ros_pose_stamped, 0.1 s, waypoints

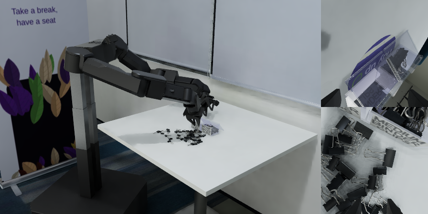R 592 -6 84, 14 33 -93, 99 -8 12, 22. L 598 263 58, 40 -72 -56, 62 -24 75, 60. Camera 987 -1670 802, -32 88 -34, 94 34 0
right_pose: {position: {x: 0.5922, y: -0.0063, z: 0.0842}, orientation: {x: -0.716, y: -0.674, z: -0.167, w: 0.075}}
right_gripper: {position: 0.0221}
left_pose: {position: {x: 0.5983, y: 0.2634, z: 0.0579}, orientation: {x: 0.787, y: 0.401, z: 0.017, w: 0.468}}
left_gripper: {position: 0.0601}

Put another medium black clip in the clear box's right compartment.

right_pose: {position: {x: 0.5893, y: -0.0364, z: 0.0827}, orientation: {x: -0.674, y: -0.720, z: -0.153, w: 0.066}}
right_gripper: {position: 0.0223}
left_pose: {position: {x: 0.5984, y: 0.2639, z: 0.0579}, orientation: {x: 0.787, y: 0.402, z: 0.017, w: 0.469}}
left_gripper: {position: 0.0605}
